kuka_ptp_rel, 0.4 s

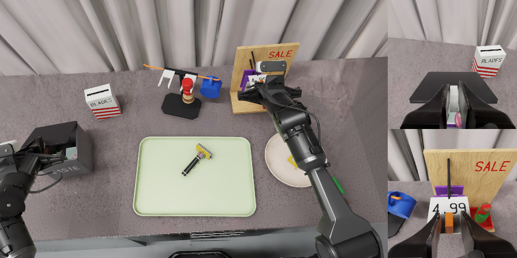R joints 18 90 -93 -17 43 21, 466 -200 236, 83 3 -56, 4 -100 0, 23. L joints 36 58 -58 -37 40 41, 310 395 225, 87 15 -46, 16 -99 -1, 10. Camera 17 -8 848, 46 0 -89, -3 -100 -2

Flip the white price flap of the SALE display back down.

R: PTP_REL {A1 0.61, A2 -2.97, A3 9.75, A4 -8.27, A5 -10.01, A6 8.58}
R: GRIP(22.8)
L: PTP_REL {A1 3.44, A2 -5.03, A3 12.50, A4 -9.97, A5 -3.49, A6 12.30}
L: GRIP(8.6)
